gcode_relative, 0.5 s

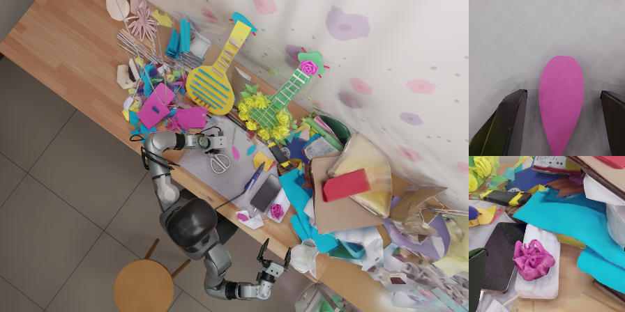R 175 -274 185, 88 40 -26, 40 -91 -6, 82. L 265 184 12, 34 -30 -89, -64 -77 1, 43. Camera 219 21 1373, 5 6 -100, 74 -67 0

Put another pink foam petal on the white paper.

T2 G91 G1 X1.2 Y-1.1 Z0.0 A-0.3 B0.1 C-0.3 S43.1
